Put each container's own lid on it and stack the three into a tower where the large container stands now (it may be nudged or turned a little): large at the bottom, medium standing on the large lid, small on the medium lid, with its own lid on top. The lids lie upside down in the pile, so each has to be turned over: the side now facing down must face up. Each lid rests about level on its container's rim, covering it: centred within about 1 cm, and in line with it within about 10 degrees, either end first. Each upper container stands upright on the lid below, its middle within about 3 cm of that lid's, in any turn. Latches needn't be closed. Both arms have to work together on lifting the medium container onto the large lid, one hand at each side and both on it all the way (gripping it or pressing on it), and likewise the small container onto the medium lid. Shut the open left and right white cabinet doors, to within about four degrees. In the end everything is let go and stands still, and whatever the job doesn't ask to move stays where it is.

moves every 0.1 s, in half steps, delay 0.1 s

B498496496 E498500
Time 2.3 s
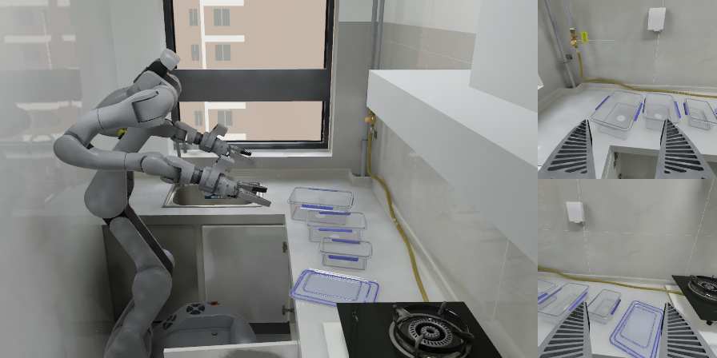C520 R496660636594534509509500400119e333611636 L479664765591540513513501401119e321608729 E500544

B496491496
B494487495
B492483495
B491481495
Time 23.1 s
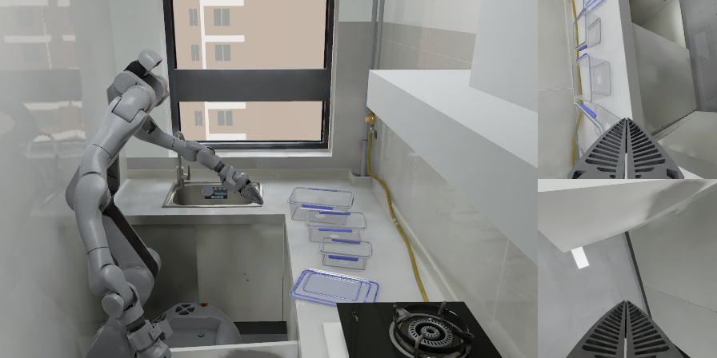C520 R429772521545588484583452470000e363641590 L489719760577563488438578510000e352627800 E500544

B501522500
B501522500
B501522500
B501522500
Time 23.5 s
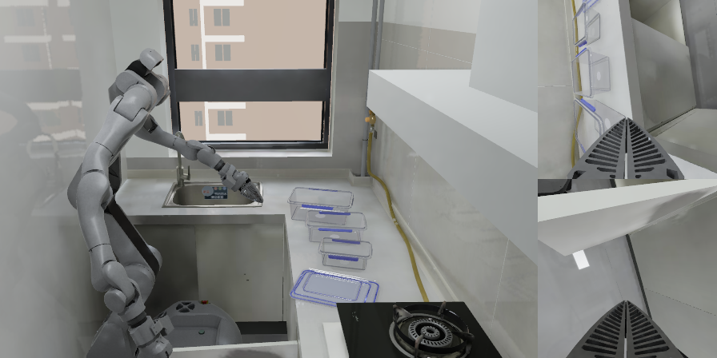C520 R429772527545588484583452470000e363641596 L489719766577563488438578510000e352627806 E500544

B501522500
B502522500
B502522500
B502522500
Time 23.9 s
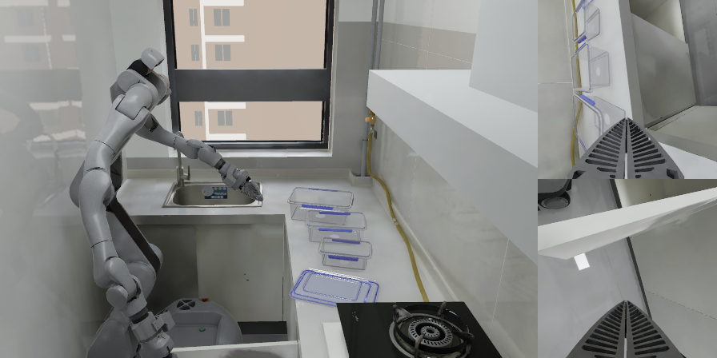C520 R429772531545588484583452470000e362641600 L489719770577563488438578510000e352627810 E500544

B501521500
B501521500
B501521500
B501522500
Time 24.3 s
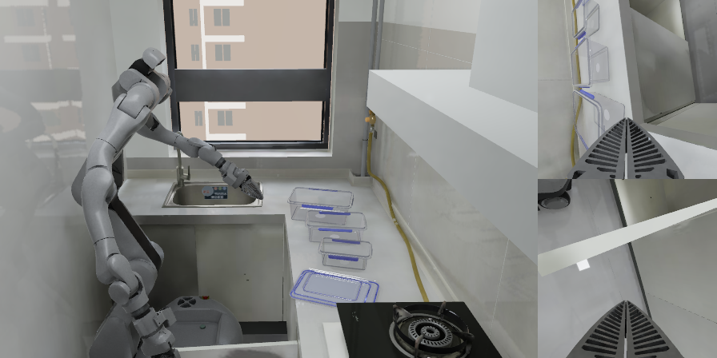C520 R429772536545588484583452470000e363641605 L489719775577563488438578510000e352627815 E500544

B501522500
B501522500
B501522500
B501517500
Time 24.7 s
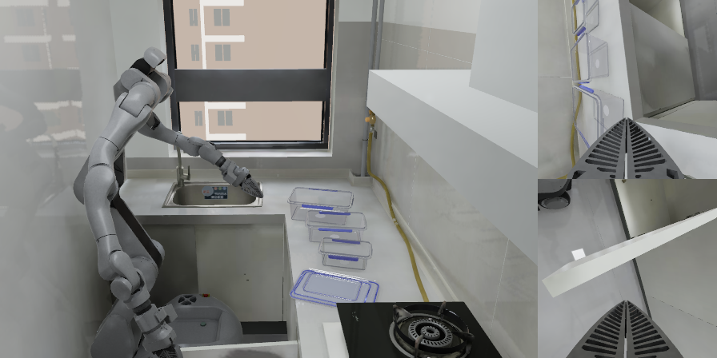C520 R429772541545588484583452470000e362641610 L489719780577563488438578510000e352627820 E500544

B501512500
B501507500
hold
hold
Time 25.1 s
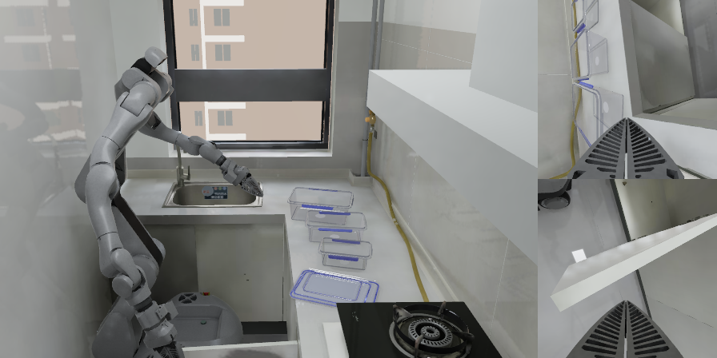C520 R429772544545588484583452470000e362640613 L489719783577563488438578510000e351626823 E500544

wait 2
R498500508 L488484504496502502500
R498502518 L476468508492502502500
R491504538500500498500 L444438515486506506500
R487504554500498498500 L418410521480510510500
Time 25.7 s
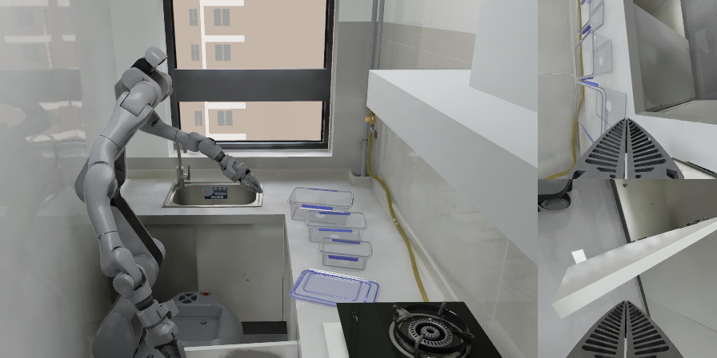C520 R430772547546588485583452471000e359640614 L487712786577562485438578507000e348621825 E500544

R481504568 L392396518476514514500
R481504572500498500500 L378392516474514516500
R485506592500496498500 L376392520474514514500
R488506604498494498500 L378392524472512514500
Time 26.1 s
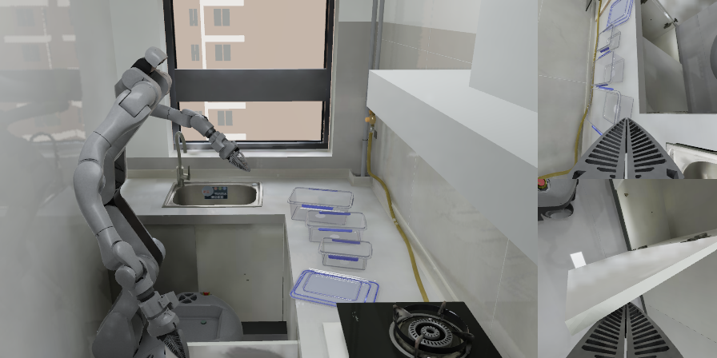C520 R429772560548587486582450473000e348638619 L471686792572562468434575499000e333597828 E500544

R500506632498492498500 L398410526478510514500
R508504648500490496500 L416428525482508512500
R524502652500490494500 L444456517488504508500
R538500645498492492500 L464480513494502504500
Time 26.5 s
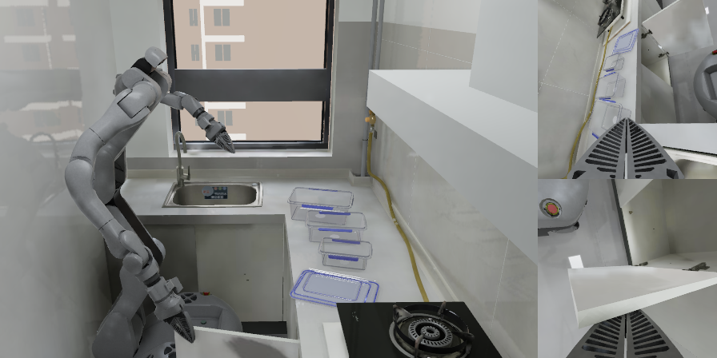C520 R431773587551585488583448480000e338637627 L453667796565560454429570492000e324581824 E500544

R560498639498492490500 L484494508
R574496635498492488500 L492500506
R596492623498490486500 L496502504
R608490616500490486500 L496502504
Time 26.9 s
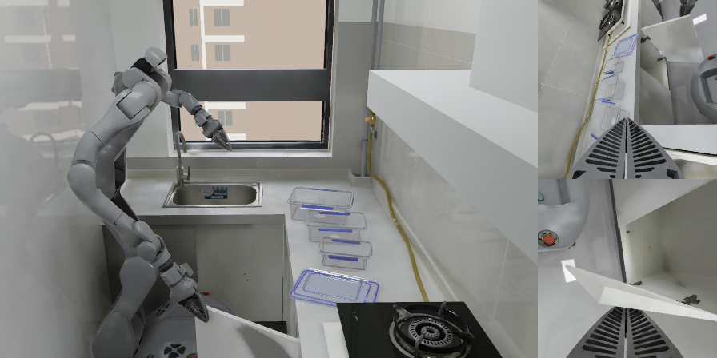C520 R441773615556582491581443487000e336640637 L450665797564560452429569491000e323578823 E500544

R620488606500490486500 L498504504
R626486604498490488500 L498504504
R637486590498490486500
R647486578500490486500
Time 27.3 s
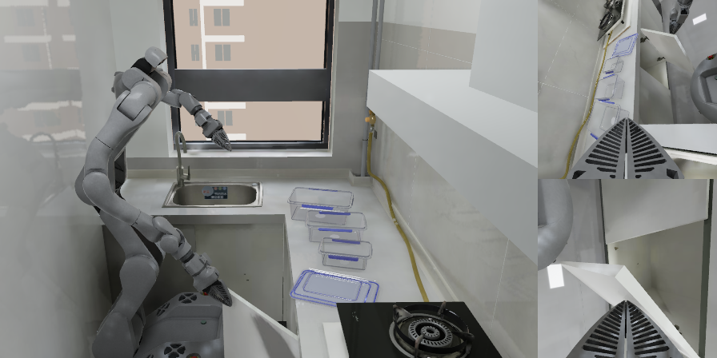C520 R465772640564577497577436495000e347648644 L450665797564560452428569491000e323578823 E500544

R651486564500490486500
R653484560498490484500
R645486548500494486500
R639486536500496490500
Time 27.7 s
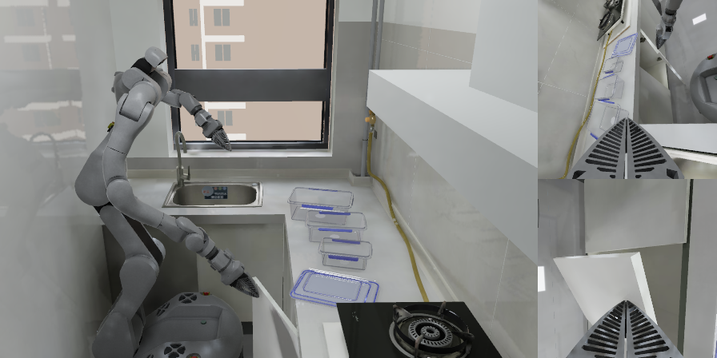C520 R489772650569572500572431500000e362655649 L450665797564560452428569491000e323578823 E500544

R624488528500498492500
R612488522500500492500
R586490517
R566490513
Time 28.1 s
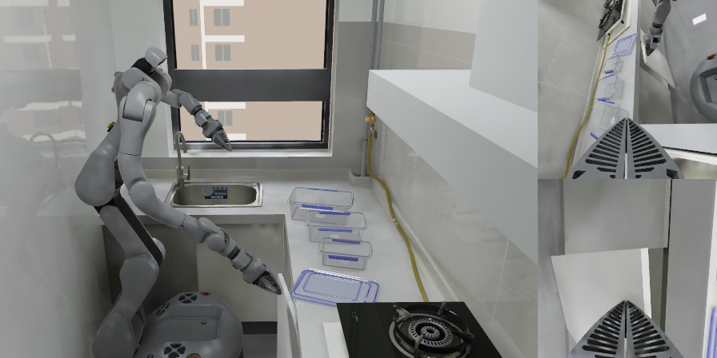C520 R510771654572569500569428500000e379658653 L450665797564560452428569491000e323578823 E500544

R542490509
R528486508
R472470502
R424454495
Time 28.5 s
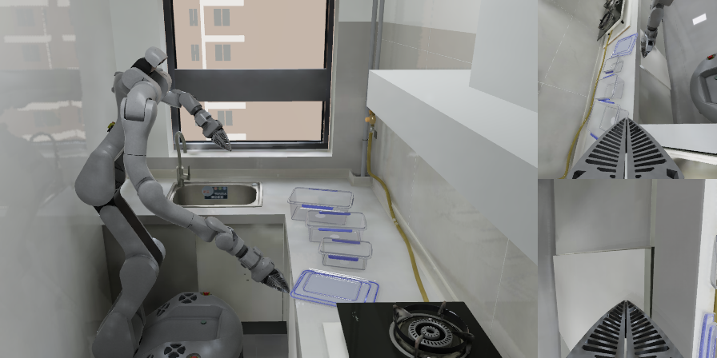C520 R516768655573568501568427500000e383658653 L450665797564560452428569491000e323578823 E500544

R405440465500502502500
R413424453500504502500
R449396435500512500500
R471382426502516502500
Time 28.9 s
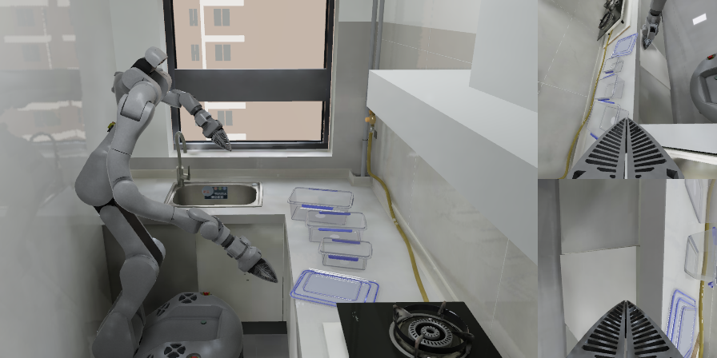C520 R503753649573568500568427498000e365655646 L450665797564560452428569491000e323578823 E500544

R509396420518532498514
R533422421534546493509
R559458425552566489514
R581482427564578485507
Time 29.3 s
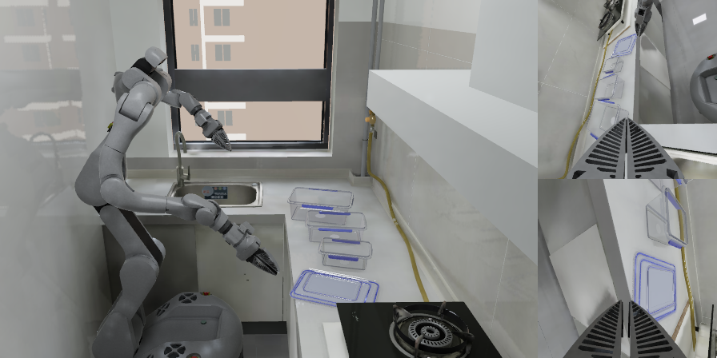C520 R505735632574567491562428469010e362654646 L450665797564560452428569491000e323578823 E500544

R595492429570584481513
R597492431572586481510
R599492438572586481514
R603490442572584481510
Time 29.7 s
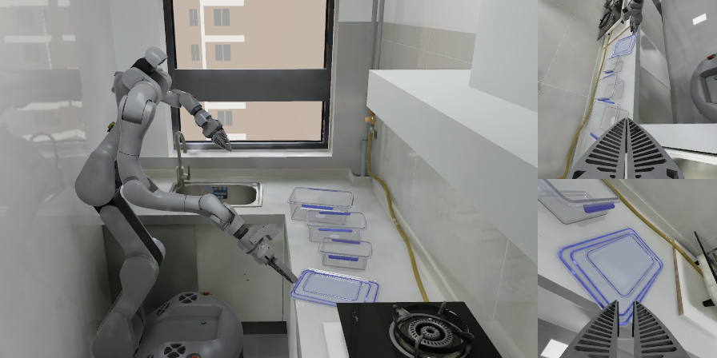C520 R521735615573566479518453414025e383657664 L450665797564560452428569491000e323578823 E500544

R595490455564572483509
R587486467556562485505
R564488483538542491500
R550488497524524492500e556478493
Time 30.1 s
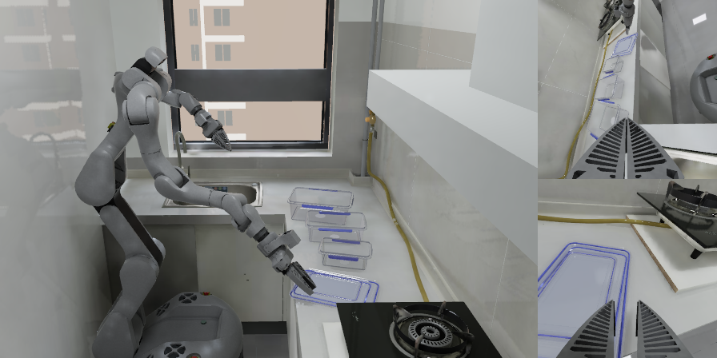C520 R536734604567569471468492406035e410651673 L450665797564560452428569491000e323578823 E500544

R526492504512510496500e520494488
R506498496
R504498502
R504498504
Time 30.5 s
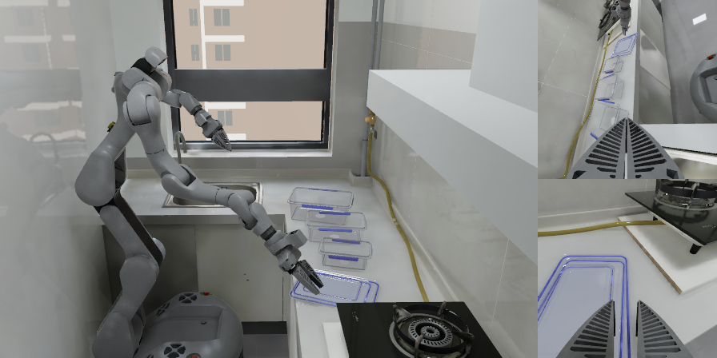C520 R540733603566569472461499408035e416649672 L450665797564560452428569491000e323578823 E500544

R504498504
R502498504
hold
hold
hold
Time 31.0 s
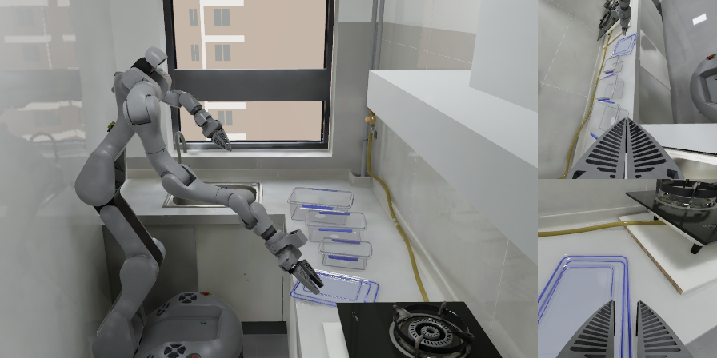C520 R540733604566569472461500408035e417649672 L450665797564560452428569491000e323578823 E500544

B506502500
B511502500
B516503500
B519503500
B520503500
B521503500
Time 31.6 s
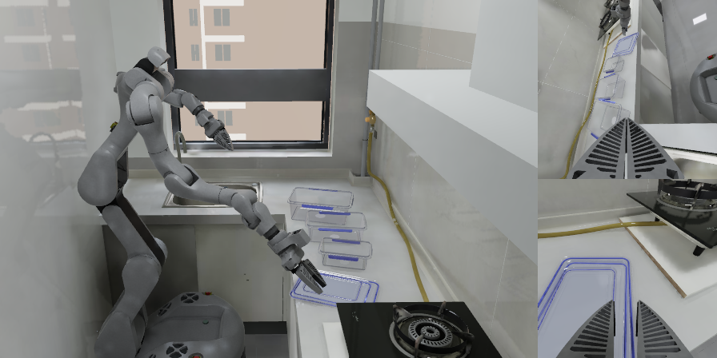C520 R544733604566569472461500408035e420649672 L454665798564560452428569491000e327578824 E500544

B521503500
B521503500
B521503500
B521503500
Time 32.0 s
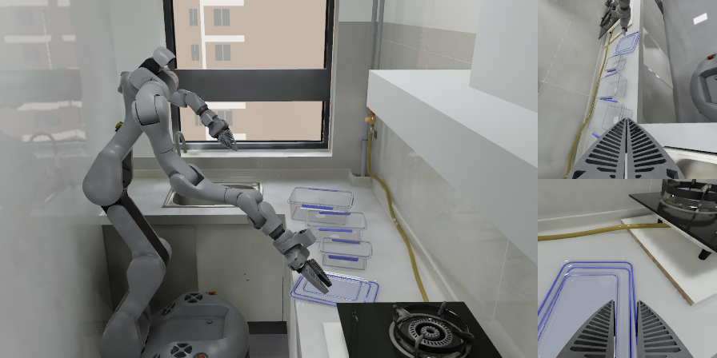C520 R548733604566569472461500408035e425649673 L458665798564560452428569491000e331578824 E500544

B521503500
B521503500
B521503500
B521503500
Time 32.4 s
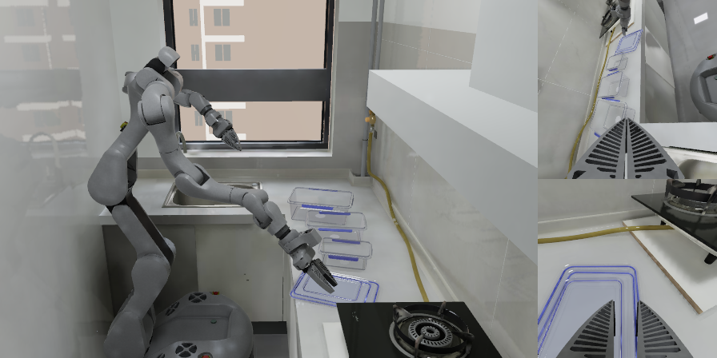C520 R553733605566569472461500408035e429649673 L463665799564560452428569491000e336578825 E500544

B522503500
B522503500
B522503500
B521502500
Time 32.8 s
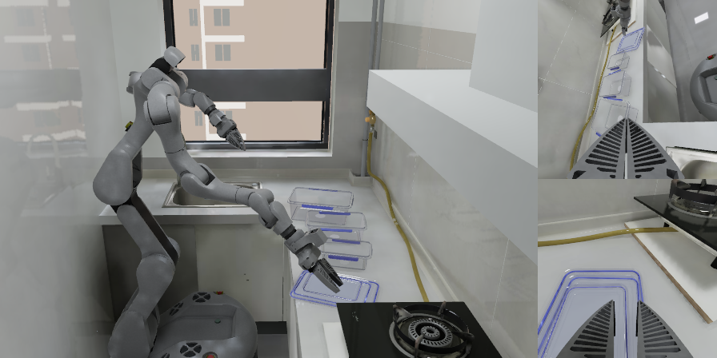C520 R558733606566569472461500408035e434649674 L468665799564560452428569491000e341578825 E500544

B521502500
B521502500
B521502500
B521502500
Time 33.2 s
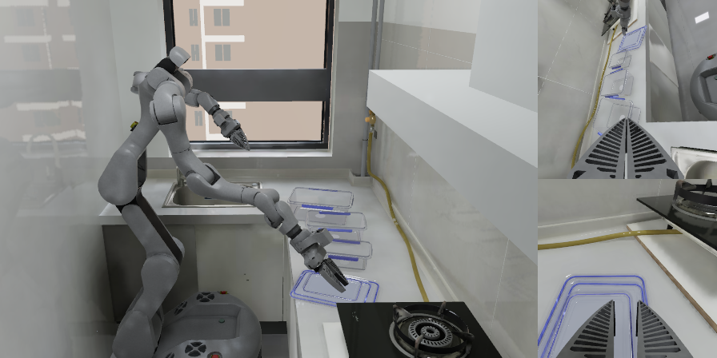C520 R563733606566569472461500408035e439649674 L473665800564560452428569491000e346578826 E500544

B521502500
B521502500
B522502500
B522502500
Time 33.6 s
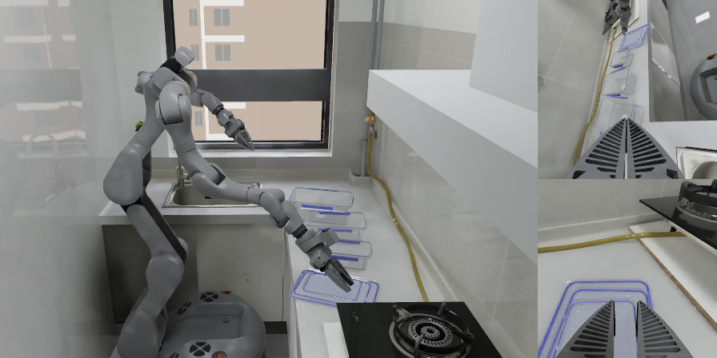C520 R568733607566569472461500408035e444649675 L478665800564560452428569491000e351578826 E500544

B522502500
B522502500
B521502500
B521502500
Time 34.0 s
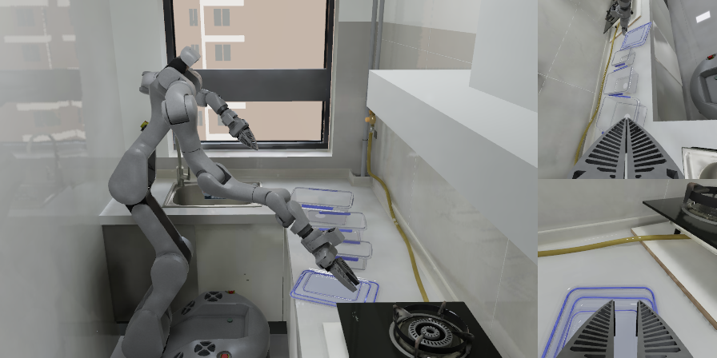C520 R573733607566569472461500408035e449649675 L483665801564560452428569491000e356578827 E500544

B521502500
B521502500
B521502500
B521502500
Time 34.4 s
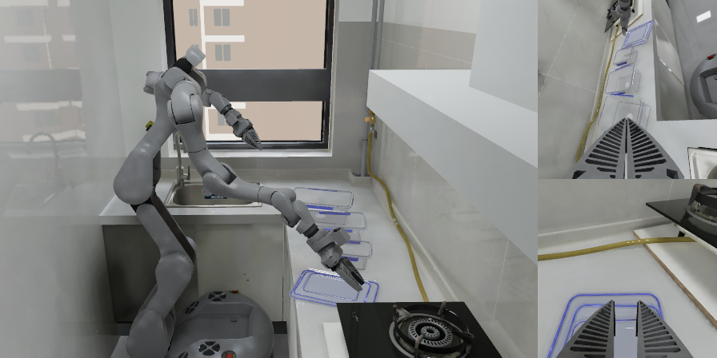C520 R578733608566569472461500408035e454649676 L488665801564560452428569491000e361578827 E500544

B521502500
B522502500
B517501500
B512501500
